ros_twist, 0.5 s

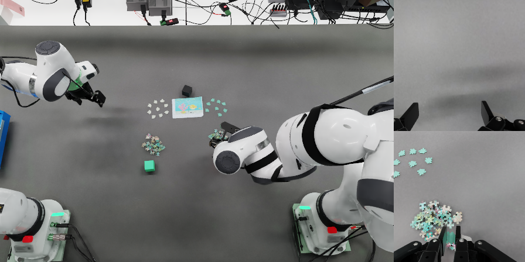R 276 -180 51, 48 -14 -87, -42 -90 -9, 17. L 459 396 83, 0 0 -100, -14 -99 0, 89. Camera -80 -29 1024, 40 -3 -92, -3 -100 2

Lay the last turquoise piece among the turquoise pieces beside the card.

right_twist: {linear: {x: 0.006, y: 0.001, z: 0.000}, angular: {x: 0.00, y: 0.00, z: 0.00}}
right_gripper: {position: 0.016}
left_twist: {linear: {x: 0.000, y: 0.000, z: 0.000}, angular: {x: 0.00, y: 0.00, z: 0.00}}
left_gripper: {position: 0.089}
